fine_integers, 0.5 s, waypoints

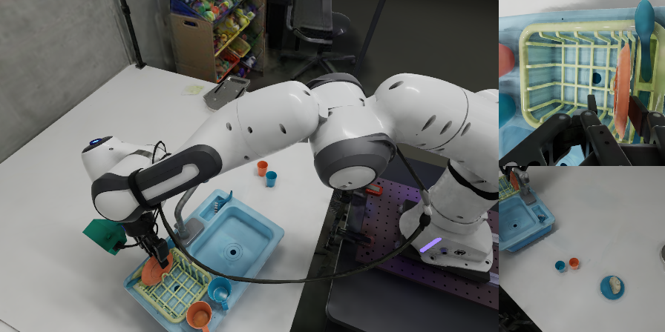R 632 339 137, -35 23 -91, 89 -21 -40, 36. Camera 299 539 884, 24 -60 -76, -93 -38 0
63235,33855,13656,-21635,-16553,1960,3642

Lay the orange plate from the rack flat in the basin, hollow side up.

63625,34399,13399,-21416,-16584,1524,3563
